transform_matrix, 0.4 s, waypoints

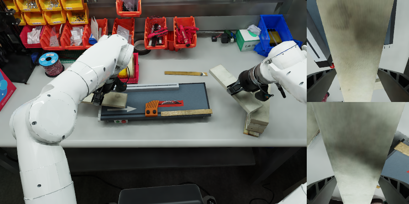R 542 -317 142, 42 19 -89, -45 89 -2, 61. L 559 223 112, 10 40 -91, -97 22 0, 60. Camera -19 0 874, 57 0 -82, -5 -100 -4
right matrix: -0.789 -0.451 0.416 0.542 -0.411 0.892 0.188 -0.317 -0.456 -0.022 -0.889 0.142; gripper: 0.061
left matrix: -0.202 -0.975 0.097 0.559 -0.889 0.224 0.401 0.223 -0.412 -0.005 -0.911 0.112; gripper: 0.060

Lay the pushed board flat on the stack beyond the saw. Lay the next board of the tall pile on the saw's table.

right matrix: -0.863 -0.226 0.452 0.535 -0.208 0.974 0.091 -0.350 -0.461 -0.016 -0.887 0.144; gripper: 0.020
left matrix: -0.033 -0.999 0.015 0.554 -0.913 0.036 0.407 0.174 -0.407 0.000 -0.914 0.089; gripper: 0.020
